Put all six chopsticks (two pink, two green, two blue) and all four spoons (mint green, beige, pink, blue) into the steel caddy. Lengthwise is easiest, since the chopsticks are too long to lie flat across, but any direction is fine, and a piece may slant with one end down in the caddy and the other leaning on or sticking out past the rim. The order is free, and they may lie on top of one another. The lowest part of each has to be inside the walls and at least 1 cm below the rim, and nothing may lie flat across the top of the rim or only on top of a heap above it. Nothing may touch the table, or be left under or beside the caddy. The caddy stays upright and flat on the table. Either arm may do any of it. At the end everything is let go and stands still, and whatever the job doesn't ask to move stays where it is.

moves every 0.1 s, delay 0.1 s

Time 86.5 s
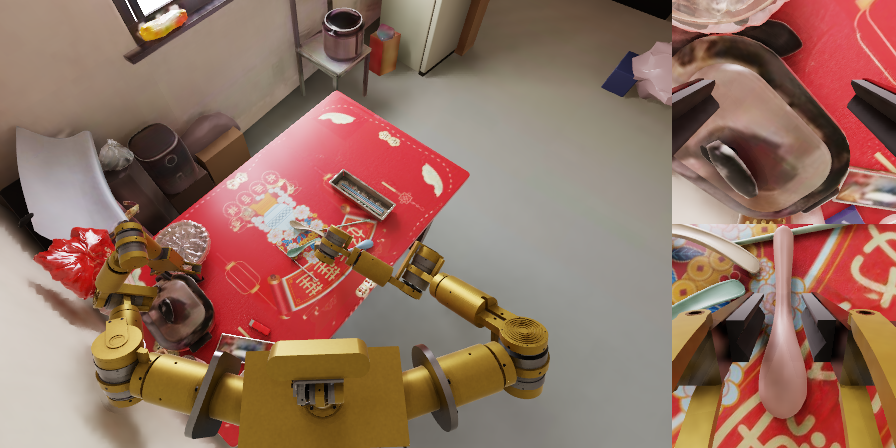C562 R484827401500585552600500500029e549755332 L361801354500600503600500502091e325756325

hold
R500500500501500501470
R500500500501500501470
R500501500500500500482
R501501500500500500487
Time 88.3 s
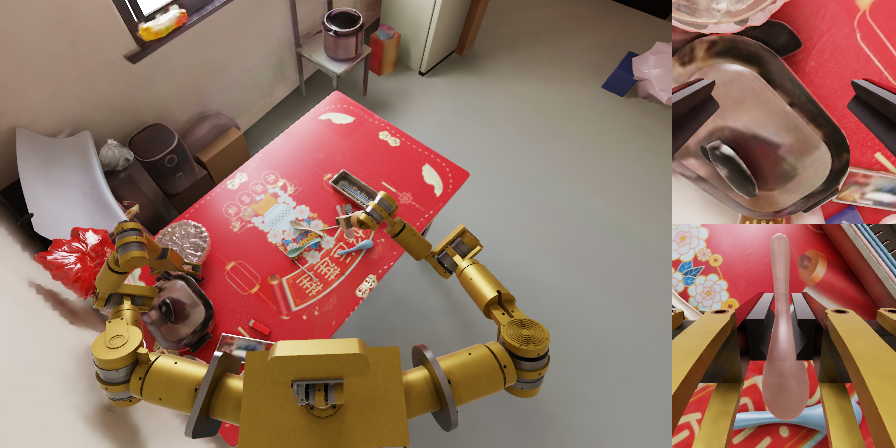C562 R503809424479584550592501538014e579753348 L361801354500600503600500502091e325756325

R552498549501483500490
R549500546501485500490
R547502544500486500490
R530510527499492500490
R514517512499499501490
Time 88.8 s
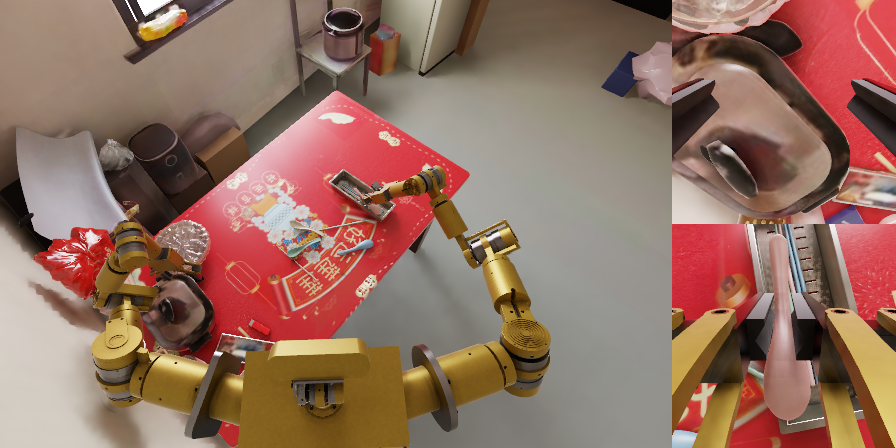C562 R523811445466584543578500562013e597749353 L361801354500600503600500502091e325756325

R503511503
R502504500
hold
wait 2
R499509503501504501490
R499521505502507501490
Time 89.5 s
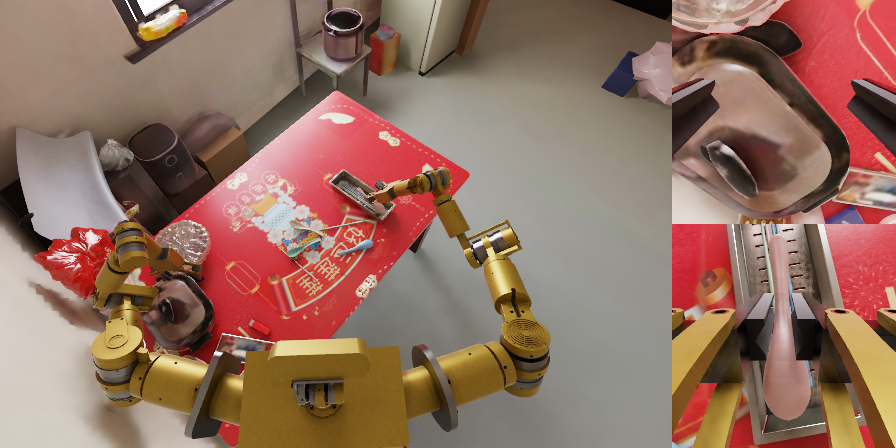C562 R525814447465583543578500562014e598750353 L361801354500600503600500502091e325756325

R500522501501504500490
R499518498
R499509499499500500514
R499502499499500500511
R499500500500499500509
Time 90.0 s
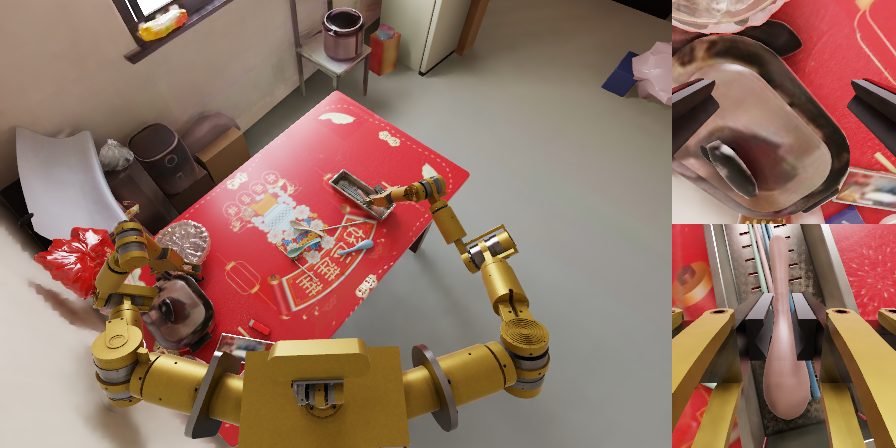C562 R525823448467583545581500558023e597754351 L361801354500600503600500502091e325756325

hold
hold
hold
hold
R500494500
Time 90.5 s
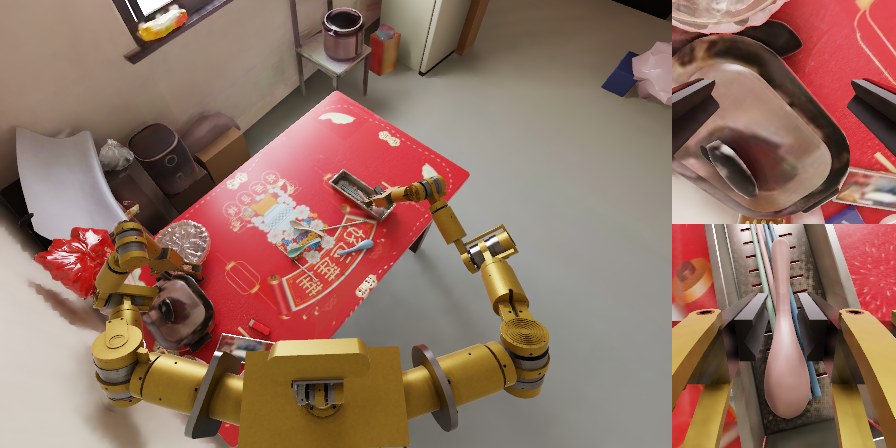C562 R525823448467583545581500559023e597754351 L361801354500600503600500502091e325756325

R500489500
R499482501
R500477501
R487471494501497501508
R473467488502493502508
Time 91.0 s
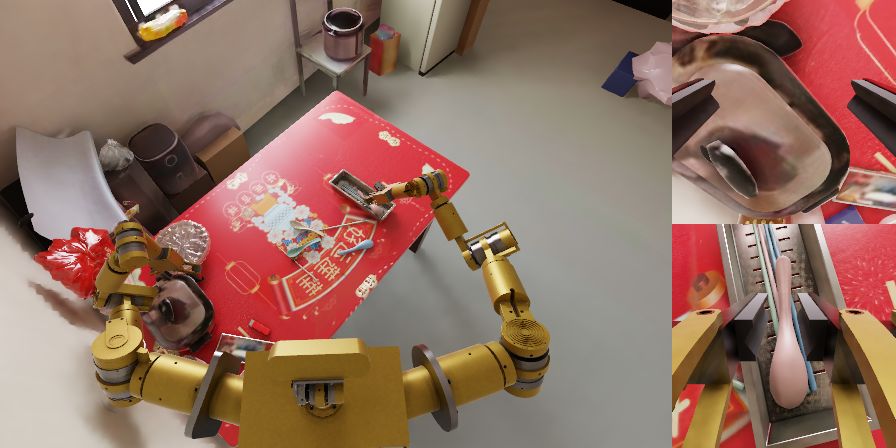C562 R523813446466583544580501560025e596751352 L361801354500600503600500502091e325756325

R458481481503488503505
R447495475503485503500
R443502470503485503500
R442502470503485504500
R443503469502485504500
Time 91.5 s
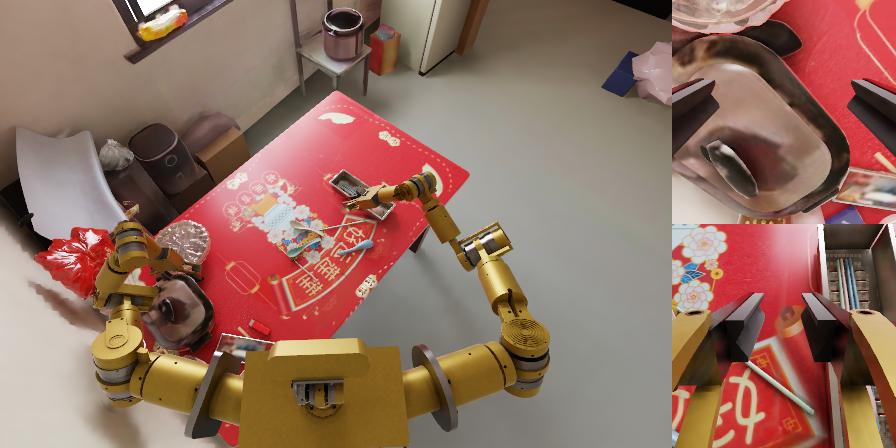C562 R500807435452578540564501577030e592752352 L361801354500600503600500502091e325756325

R443502469502485504500
R443502469502484503500
R443502469502485503500
R455508476502489503500
R467516482501492503500
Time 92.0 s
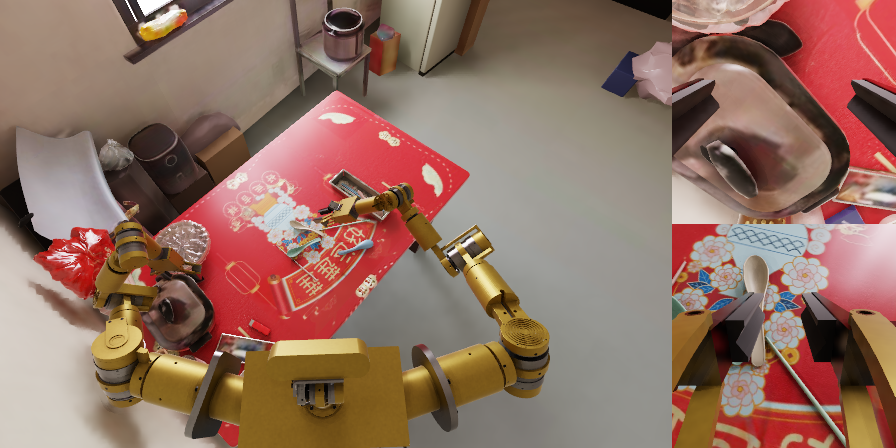C562 R472808419438573528541500591030e580755349 L361801354500600503600500502091e325756325

R483518489500496501500
R495516495
R500509499
R500503499
hold
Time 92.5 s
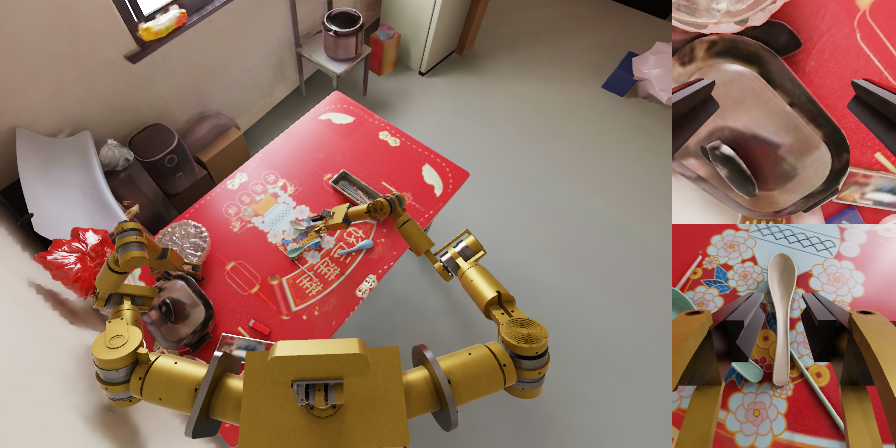C562 R466815415436572525536500593030e576758346 L361801354500600503600500502091e325756325

hold
R500510500
R501521500499499501500
R501523498
R501520499
R500514499
